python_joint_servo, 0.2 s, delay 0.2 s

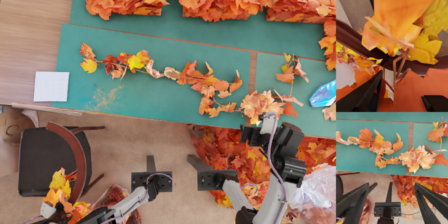R joints -14 75 90 -78 -6 -10, 275 -222 304, 46 -1 -89, -3 -100 -1, 90. L joints 106 128 96 -58 0 32, -115 578 27, 0 -1 -100, 96 -28 0, 40. Camera 295 197 1098, 5 -10 -99, 0 -100 10
right.servo_j([-0.245, 1.301, 1.568, -1.370, -0.108, -0.182])
right.gripper.move(0.090)
left.servo_j([1.847, 2.241, 1.676, -1.016, -0.004, 0.563])
left.gripper.move(0.040)

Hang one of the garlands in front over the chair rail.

left.servo_j([1.847, 2.246, 1.683, -1.027, -0.005, 0.565])
left.gripper.move(0.035)
